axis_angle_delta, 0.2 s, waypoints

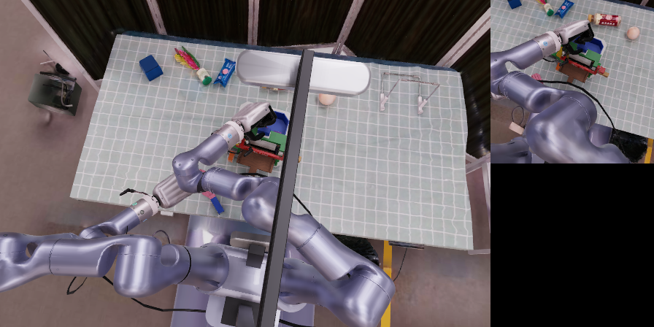R 394 13 260, -6 -23 -97, 99 -15 -3, 14, tips -26 96 106, -46 109 133, -41 79 80, -55 82 68, -71 77 58. L 207 255 100, -1 0 -100, 63 -78 0, 40, tips 11 98 125, 30 127 150, 33 77 94, 46 80 80, 63 78 73. Camera 20 15 1177, 28 4 -96, 14 -99 0

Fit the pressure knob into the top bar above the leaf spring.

right position: 0.0 0.0 -0.5; rotation: -0.01 0.87 0.50 0.2; gripper: 0.0; thumb: 0.0 0.0 0.0; middle: 0.0 0.0 0.0
left position: 0.0 0.0 0.0; gripper: 4.6; thumb: 0.0 0.1 -0.1; index: 0.0 -0.1 0.0; little: 0.0 0.0 0.0
